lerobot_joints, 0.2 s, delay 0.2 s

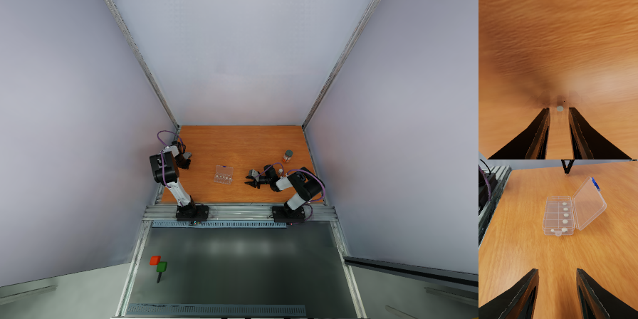R joints 32 92 16 41 -43 -25, 202 -45 60, 15 90 -42, 98 -17 -2, 36. L joints 18 110 68 -48 0 30, 317 407 24, 1 1 -100, -20 -98 -1, 19. Camera -162 6 967, 50 0 -86, 0 -100 0
{"right_j1.pos": 32.1, "right_j2.pos": 92.1, "right_j3.pos": 16.1, "right_j4.pos": 41.0, "right_j5.pos": -42.8, "right_j6.pos": -24.8, "right_grip.pos": 39, "left_j1.pos": 18.3, "left_j2.pos": 109.6, "left_j3.pos": 68.0, "left_j4.pos": -47.9, "left_j5.pos": 0.2, "left_j6.pos": 29.5, "left_grip.pos": 21}

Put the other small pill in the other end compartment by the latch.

{"right_j1.pos": 32.1, "right_j2.pos": 92.1, "right_j3.pos": 16.1, "right_j4.pos": 41.0, "right_j5.pos": -42.8, "right_j6.pos": -24.8, "right_grip.pos": 39, "left_j1.pos": 18.4, "left_j2.pos": 112.6, "left_j3.pos": 69.1, "left_j4.pos": -48.3, "left_j5.pos": 0.1, "left_j6.pos": 29.9, "left_grip.pos": 22}
